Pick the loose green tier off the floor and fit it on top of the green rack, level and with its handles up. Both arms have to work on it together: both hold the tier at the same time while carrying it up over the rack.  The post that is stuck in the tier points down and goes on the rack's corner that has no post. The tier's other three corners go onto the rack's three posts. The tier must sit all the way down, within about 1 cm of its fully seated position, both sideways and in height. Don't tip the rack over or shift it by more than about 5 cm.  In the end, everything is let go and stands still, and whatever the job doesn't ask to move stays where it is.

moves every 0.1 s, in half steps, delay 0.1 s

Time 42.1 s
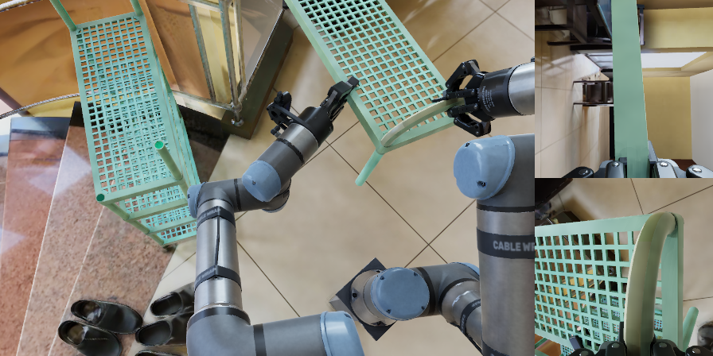C570 R580661348468587537528546416017 L546678373564505576504400503018

R473458492504498496490 L468458491
R473458492 L468458491
R471458490 L468458491501500496490
R470460492 L467458489
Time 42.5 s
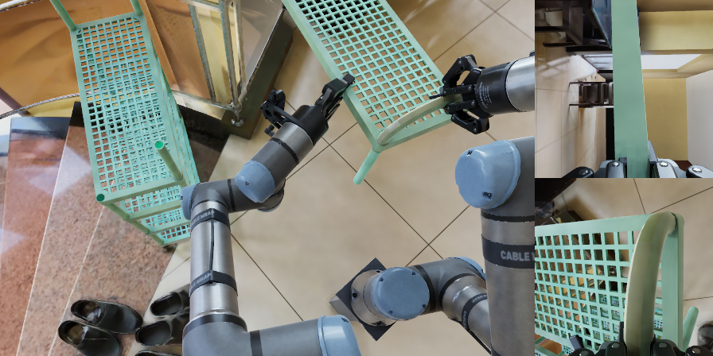C570 R577657347469587538530547417017 L543674372564503577503400502018

R470460492503500497490 L465460491501500496490
R468460491 L464460489
R468462491 L464460489
R468462491503500497490 L463460491
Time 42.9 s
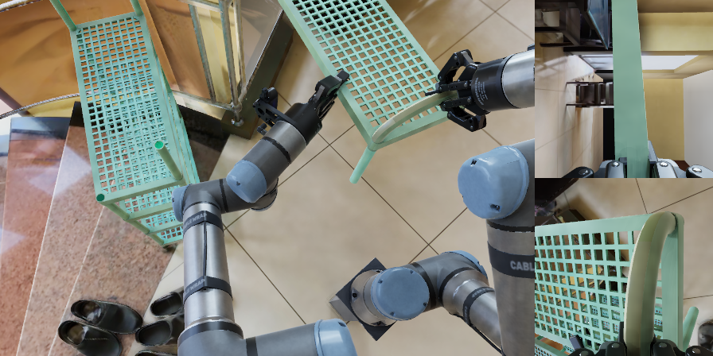C570 R573652346470587538530547417017 L539670371564502577501400502018

R467462492 L463460491
R467462492 L463460491501498499490
R476470494 L471468493
R474472493 L470470492
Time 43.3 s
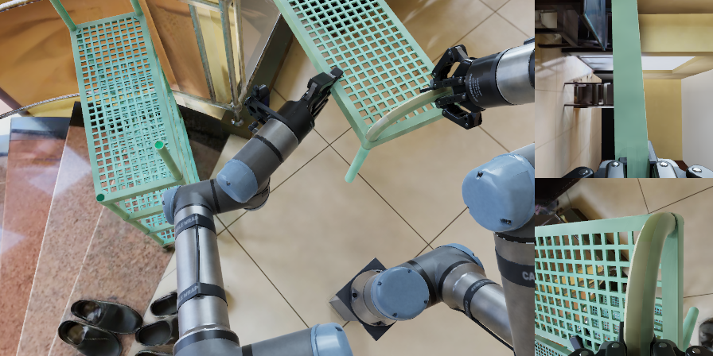C570 R569648345471588538531547417017 L535666370564501577501400501018

R473472492 L468470493
R470470492 L464468492
R465470491 L463468491
R463468491 L460466491
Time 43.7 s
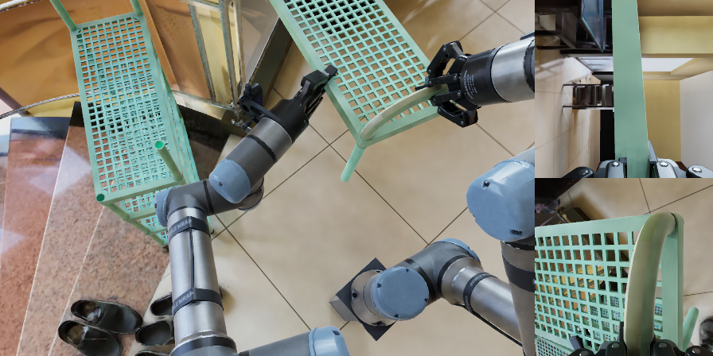C570 R565645345471588539531547417017 L532663369564501577500400501018

R463468491 L458466490
R461468492 L457466491
R461468492 L457466491
R460470491 L455468490
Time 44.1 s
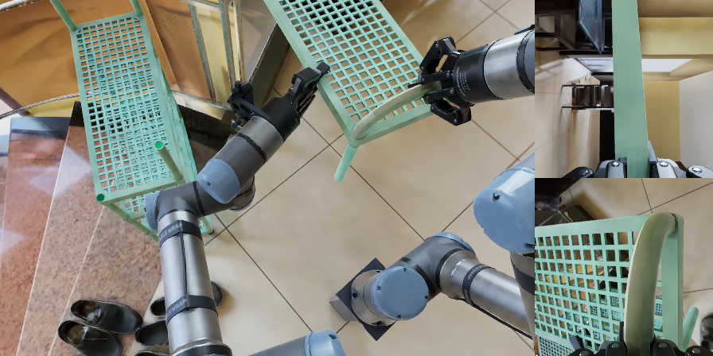C570 R561642343471588539531547417017 L527659368564501577500400501018

R460472491 L455470490
R460474491 L454472492
R457474491 L454472492
R457476491 L454472492
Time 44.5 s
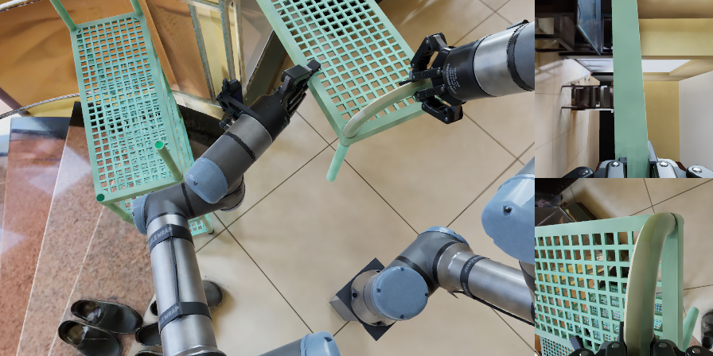C570 R555638342471588539531547417017 L521656367564501577500400501018

R457476491 L454474492
R457476491 L453474490
R457476491 L453474490
R468480493 L464478492
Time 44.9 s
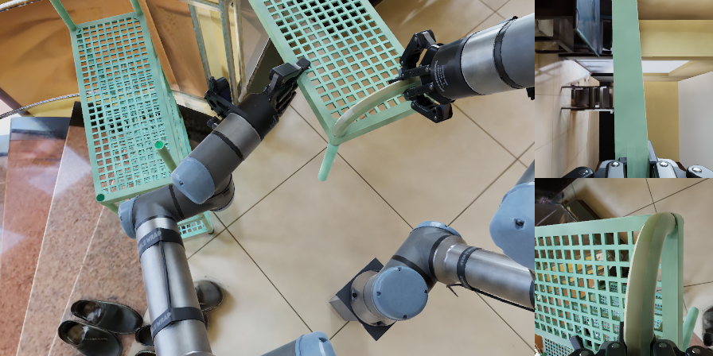C570 R550636341471588539531547417017 L516653366564501577500400501018

R467482492 L464480492500502500490
R466484494 L463480494
R461484492 L458480493
R458482493 L456480493
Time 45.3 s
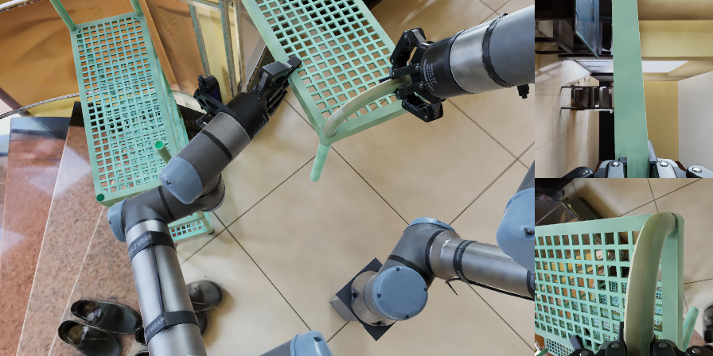C570 R546634340471587539531547417017 L512651365564501577500400501018

R457482491500502500490 L454480492
R456482493 L451480492
R454482492 L451480492
R454482492 L451480492
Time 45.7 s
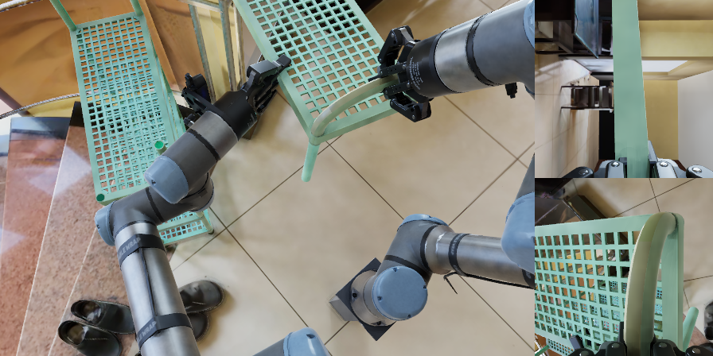C570 R541632340471588539530547417017 L507650365565501576500400501018

R466486494 L461484492
R466488494 L461486492
R464488492 L461486492501502499490
R461488492 L458486493
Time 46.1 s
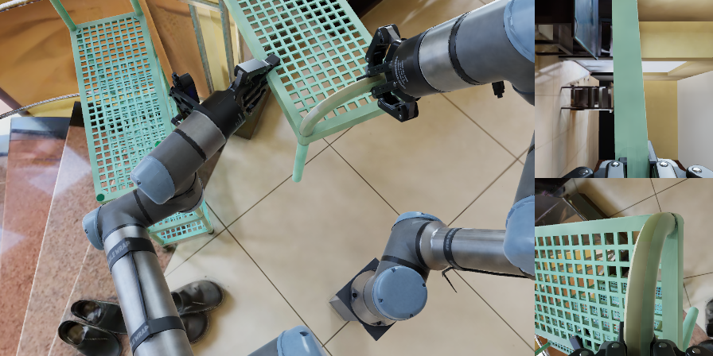C570 R536630339471588539530547417017 L503648364565501576500400501018

R457488491 L456486493
R454488492501502499490 L453488493
R453488493 L450488493
R453490493 L450488493
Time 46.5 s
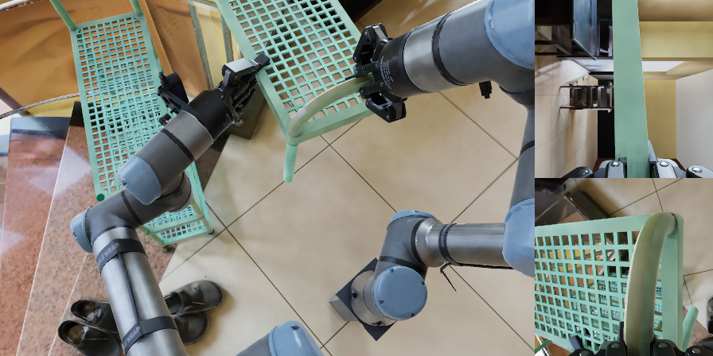C570 R530629338472588539530547417017 L497646363565500576500400501018

R453490493 L450488493
R464492495 L461490495
R463492494 L461492495500502500490
R463494494 L461492495
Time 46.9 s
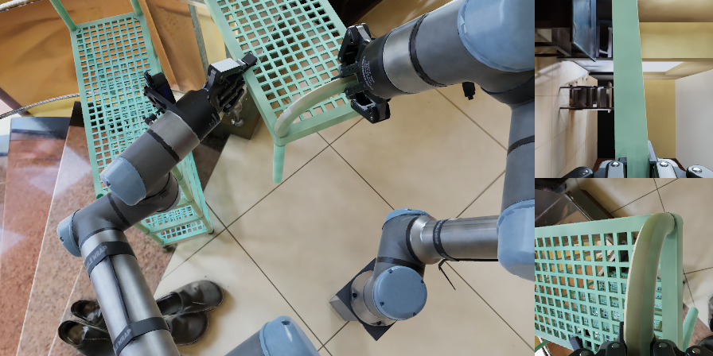C570 R525628337472588539529547417017 L492645362565500576500400500018

R458494493 L457492494
R456494493500502500490 L454492494
R454494492 L453494493
R451494492 L450494493
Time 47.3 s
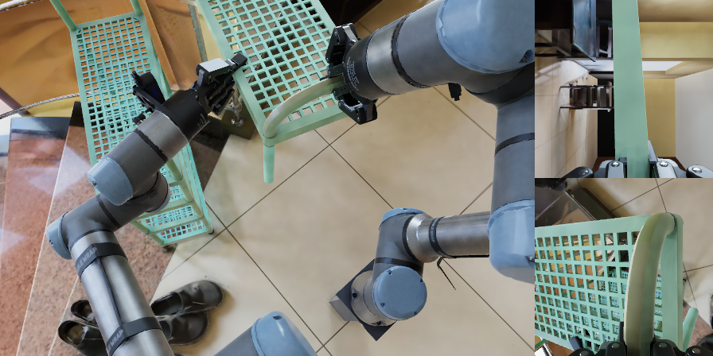C570 R521628336472588540529547417017 L487645362566500575500400500018

R451494492 L450494493500502500490
R451494492 L450492493
R463494494 L461494495
R463496494 L461494495
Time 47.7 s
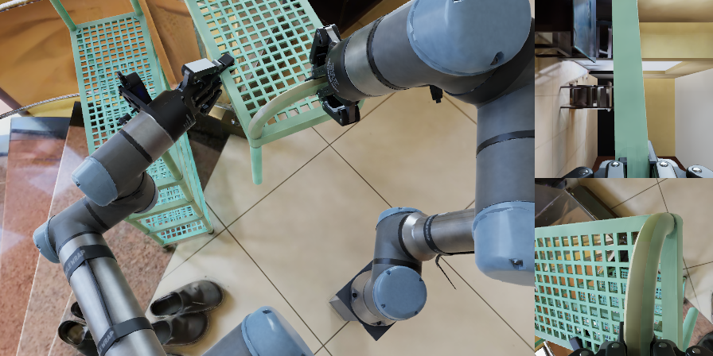C570 R515627335473588540529547416017 L482644361566500575500400500018

R463496494500502500490 L461496495
R458498493 L457496494
R456498493 L454498494500502500490
R453498493 L451498495
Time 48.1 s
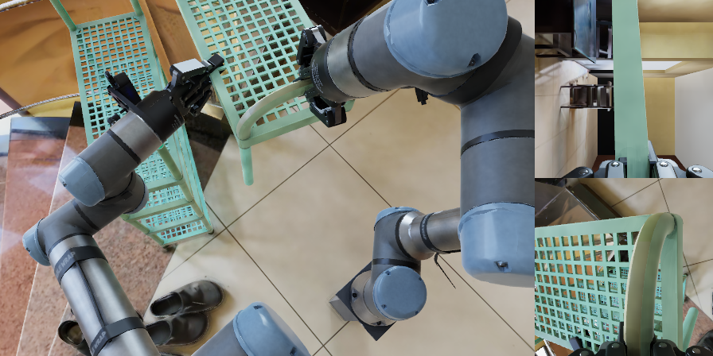C570 R510627335473588540528547416017 L477644361567500575500400500018

R451498492 L451498495
R451498492 L451498495
R451498492500502500490 L451498495
R463498494 L461498495
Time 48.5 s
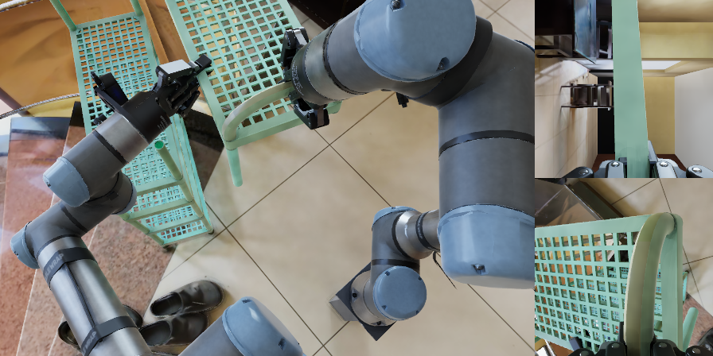C570 R505627334473588540528547416017 L472644360567500574500400500018

R463498494 L461498495500502500490
R461500495 L461498495
R457500494 L457500494
R454500494 L454500494
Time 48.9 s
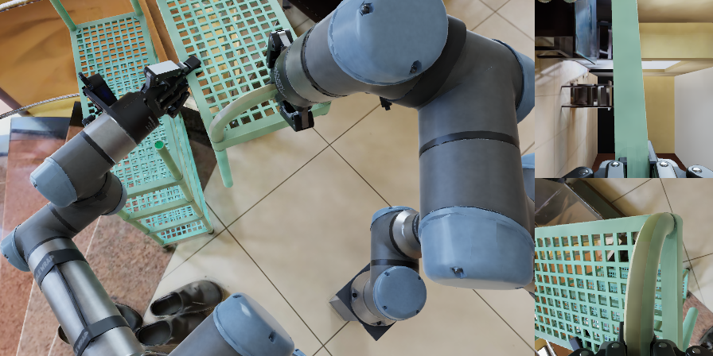C570 R500627333474588540527547416017 L467644360568500574500400500018

R451502495500502500490 L451500495500502500490
R450502493 L451500495
R450502493 L451500495
R450502493 L451500495500502500490
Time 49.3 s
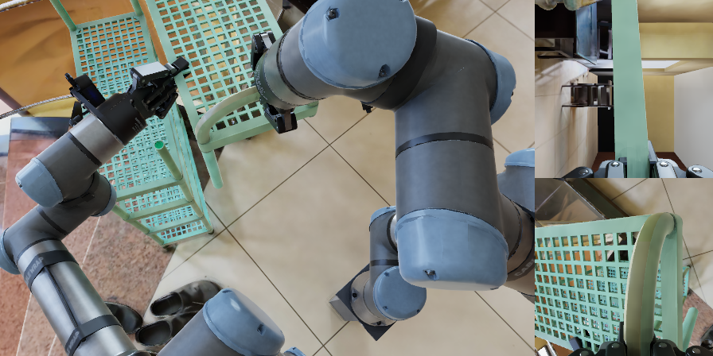C570 R494627332474588540526546415017 L461644359568500573500400500018

R463500494 L461500495
R461502495 L461500495
R461502495501502501490 L461502495499502501490
R457504494 L459502495
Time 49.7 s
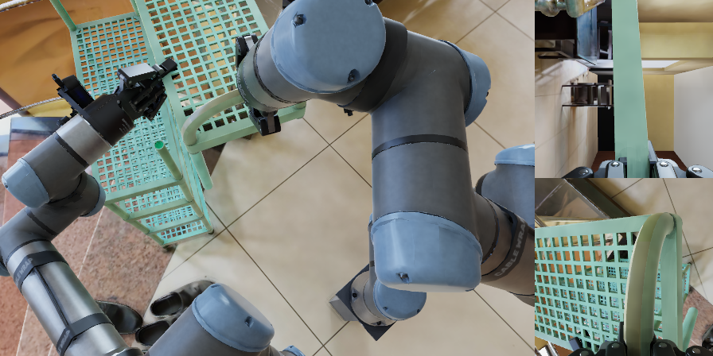C570 R489627332474588540526546415017 L456645359569500573500400500018

R454504494 L456504496499502501490
R451504495 L453504496
R450504493 L453504496500504500490
R450504493500502500490 L451504495
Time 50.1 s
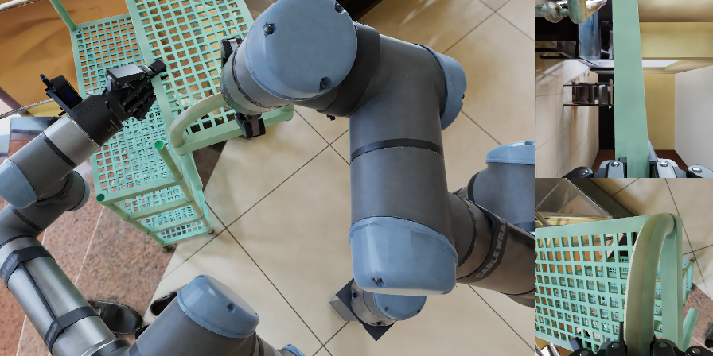C570 R484628331475588541525547415017 L452645359569500572500400501018

R450504493 L451504495
R461502495 L463504497
R461504495 L463504497
R461504495 L461504495
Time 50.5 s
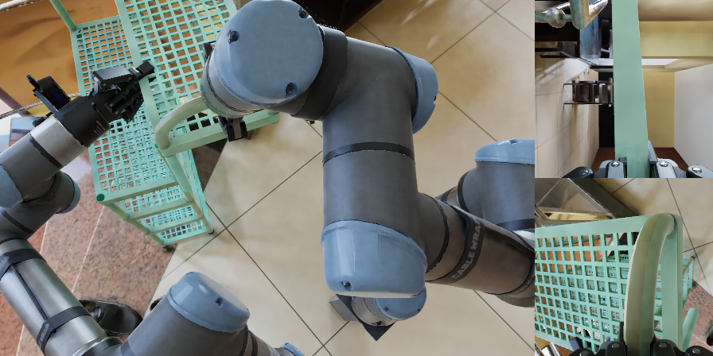C570 R478629331475588541525547415017 L446646358570500571500400500018

R457506494 L459506495
R454506494499502501490 L456506496
R451506495 L453506496500502500490
R451506495 L453506496
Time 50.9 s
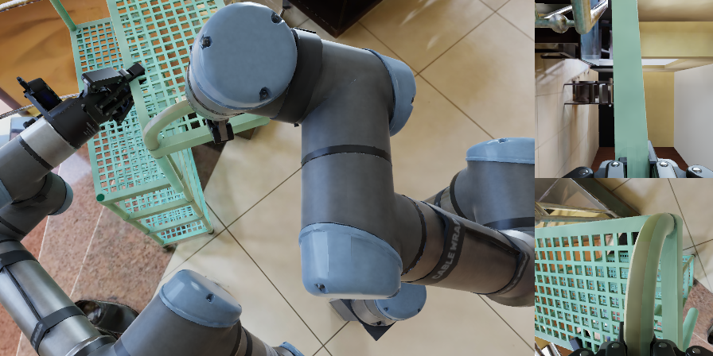C570 R473630330475588541524547415017 L441647358570500571500400500018

R450506493 L453506496
R450508493 L453508496
R461506495 L463506497
R461506495500502500490 L463506497500502500490
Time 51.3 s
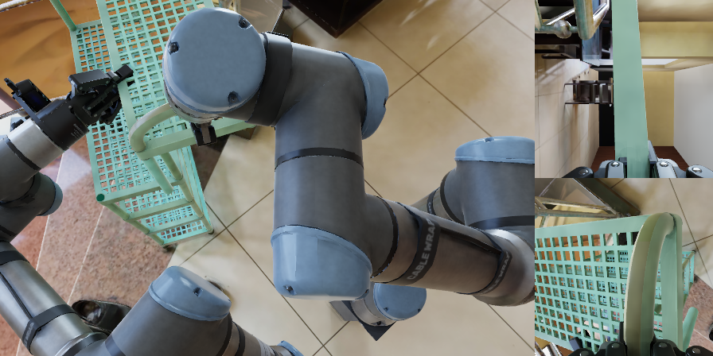C570 R468631329475588541523546415017 L436648358571500571500400500018

R461506495 L463506497
R456508496 L459508495
R453508496 L456508496500504500490
R453510496 L454510497
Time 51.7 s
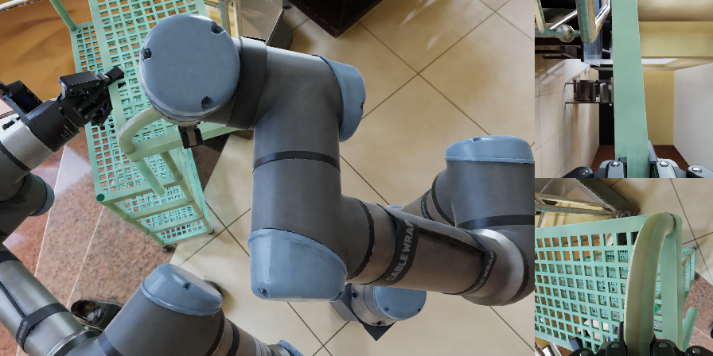C570 R463632329476588541523546414017 L432649357571500570500400500018

R451510495501502501490 L453510496
R451510495 L453510496
R451510495 L453510496
R461508495 L463506497
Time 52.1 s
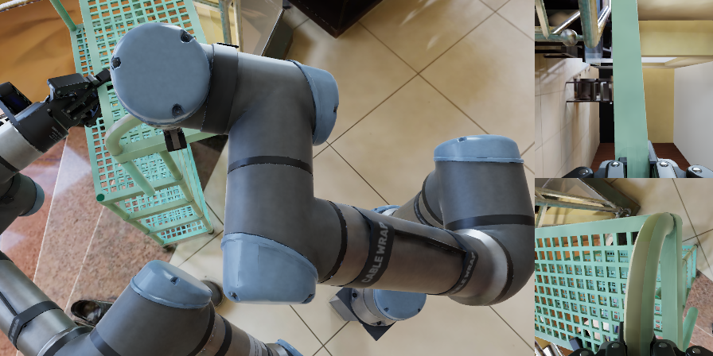C570 R458633329476588542522547414017 L426650357572500569500400500018

R464506498 L464506498
R467506498 L467506498
R467508498 L469508499500502500490
R467508498500502500490 L469508499
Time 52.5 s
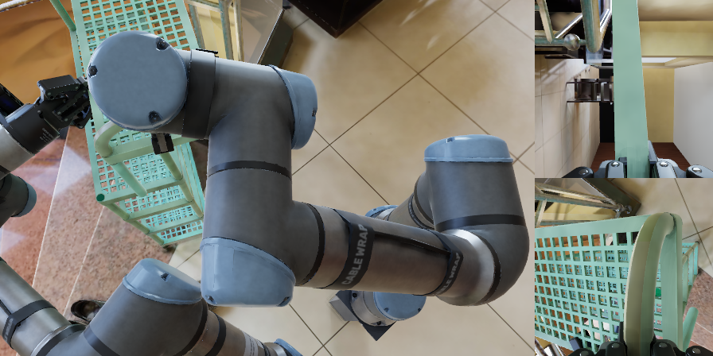C570 R453634328476588542522547414017 L422652357572500569500400500018

R469508499 L472508499
R472506499 L473506497
R474506499 L474506499
R477504499 L477504499
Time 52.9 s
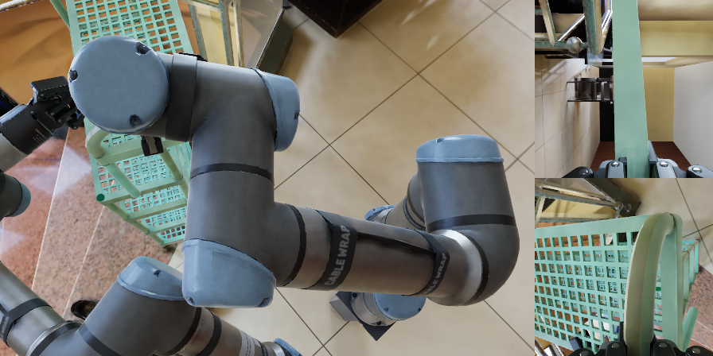C570 R449636328477588542521547414017 L418653357573500569500400500018

R477504499 L480504498
R480504498 L480504498
R483504498 L483504498
R483502498 L484502497500502500490
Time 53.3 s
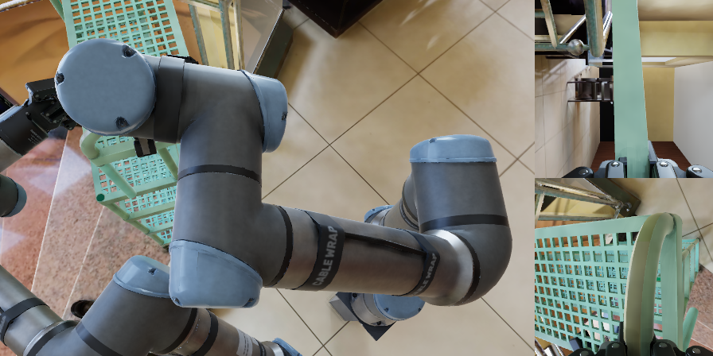C570 R447636328477588542521547414017 L416653357573500569500400500018

R486502498 L486502498
R486502498 L487502497
R487502499 L489502498
R489502498 L489502498
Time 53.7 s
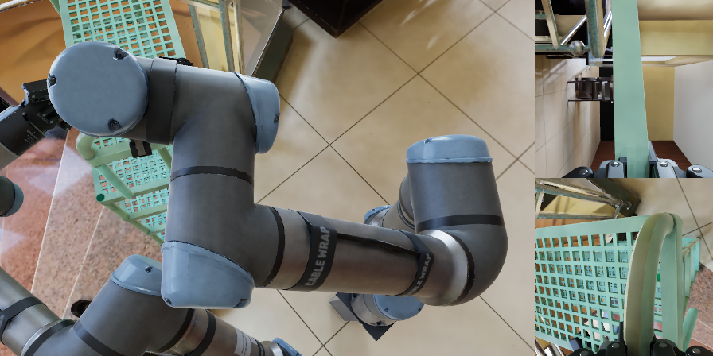C570 R446637328477588542521547414017 L415654357573500568500400500018

R490502499 L490500499
R490500499 L491500498
R490500499500502503490 L491500498
R490500499 L491500498
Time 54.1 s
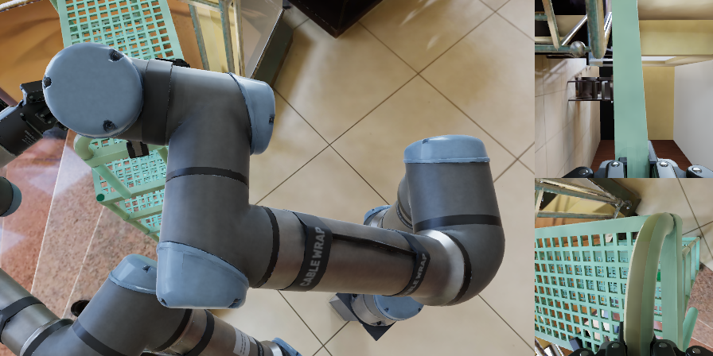C570 R444637328477588542521547414017 L413654357573500568500400500018

R490500499 L491500498
R490500499 L491500498
R490502499 L491500498
R490502499 L491502498
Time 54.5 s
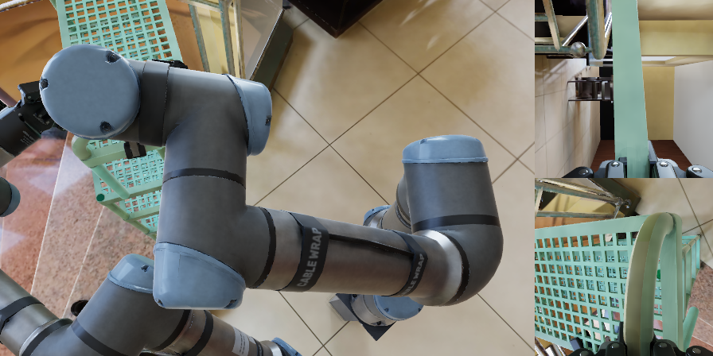C570 R444637328477588542520547414017 L413654357573500568500400500018

R490500499 L491502498
R493500499 L493500499
R493500499 L496500499
R496498499 L496498499
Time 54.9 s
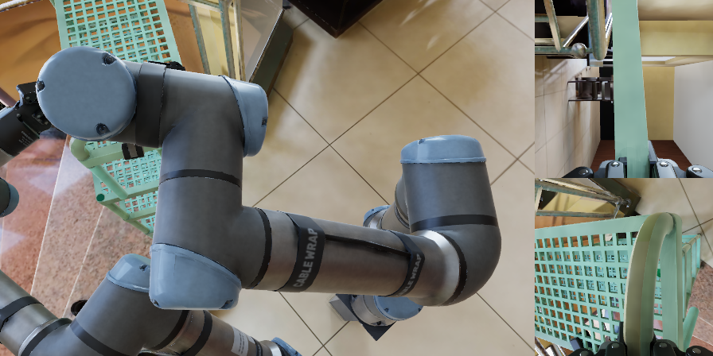C570 R443638328477588542520547414017 L412655357573500568500400500018

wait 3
R487502499 L489502498
R477508499503500500490 L477506499501502501490
R466512499 L467510501
R460516500 L462512501504502501490
